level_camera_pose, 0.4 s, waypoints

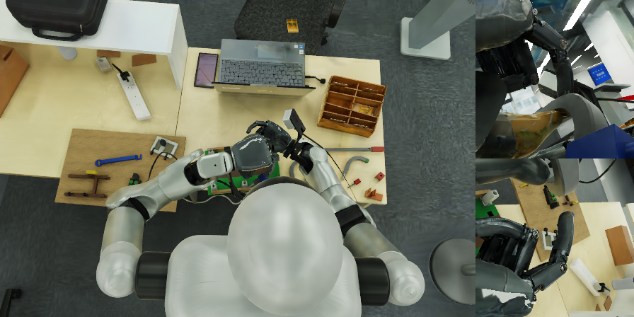R 42 1049 433, -90 -28 -33, -37 10 93, 30, tips 27 108 126, 18 144 135, 2 107 74, -19 110 78, -39 109 74. L 98 1008 351, 47 75 48, -78 60 -18, 13, tips 56 -117 110, 55 -137 127, 28 -105 67, 7 -114 72, -12 -119 68. Camera 1323, 0 94 33, 100 0 0
R510762358410472467463510593030t500500500i500500500m500500500r500500500l500500500 L524752338547575548422560482013t500500500i500500500m500500500r500500500l500500500

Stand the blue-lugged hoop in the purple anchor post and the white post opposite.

R507761357410473467463510592027 L524752338547575548422560482000
